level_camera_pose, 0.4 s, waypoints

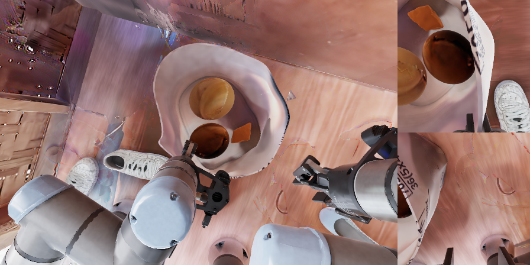R 162 489 -128, -22 94 -26, 75 0 -66, 48. L -104 580 -96, -9 99 4, -37 0 -93, 10. Camera 899, -12 99 -4, 99 12 0
R540622218478594474575500434048 L474645226491599504463500407010

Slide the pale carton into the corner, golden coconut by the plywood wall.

R516629237477594474575500434048 L452646238493599507434500425000
